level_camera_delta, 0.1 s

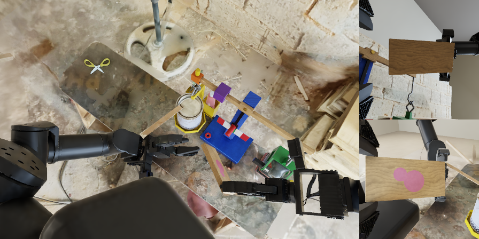R 128 675 56, -83 55 11, 55 84 -2, 72. L 55 722 194, 89 -45 -3, 44 89 -7, 82. Camera 995, 0 93 36, 100 0 0

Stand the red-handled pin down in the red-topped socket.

R515526485503504491459 L521524516494495508500
